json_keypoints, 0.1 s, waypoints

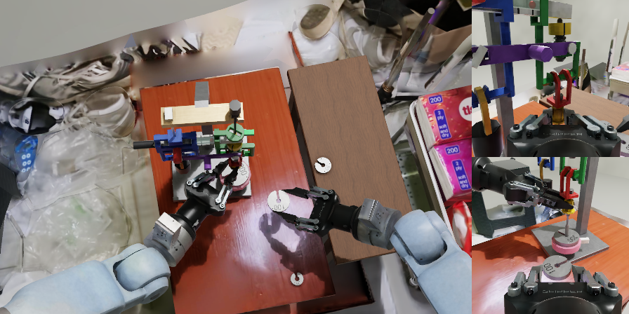R 392 -126 83, 44 74 -51, 86 -51 0, 46. L 473 -40 138, 70 -66 -26, -68 -73 0, 18. Camera 108 6 1352, 30 -4 -95, -13 -99 0
{"right": {"points": [339.2, -215.0, 143.7, 363.7, -109.3, 82.9, 420.2, -143.0, 82.6]}, "left": {"points": [388.1, 38.9, 169.7, 459.5, -54.2, 138.3, 485.6, -26.3, 138.1]}}

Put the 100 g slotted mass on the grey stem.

{"right": {"points": [364.8, -190.8, 157.0, 400.1, -92.8, 96.5, 418.2, -101.3, 96.6]}, "left": {"points": [388.1, 38.5, 169.9, 465.9, -47.9, 138.5, 479.5, -33.3, 138.4]}}
